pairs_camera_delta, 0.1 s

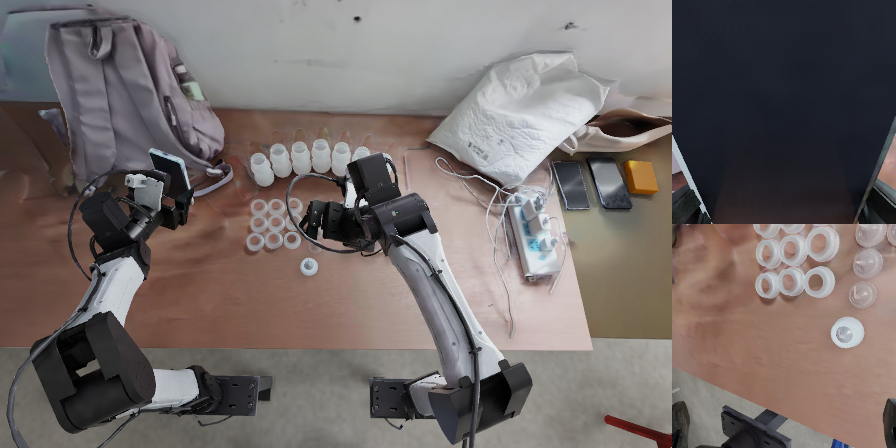R -22 15 705, -57 14 81, 81 22 54, 97. L -369 -82 824, 23 -67 70, 95 33 0, 73. Camera 887, 1 -36 -93

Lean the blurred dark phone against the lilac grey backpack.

R: position x=+41 y=+6 z=+4 rotation rx=+18.1 ry=+8.4 rz=-7.1 grip=+1 | L: position x=-71 y=-42 z=+9 rotation rx=-4.3 ry=-0.7 rz=-13.9 grip=-41
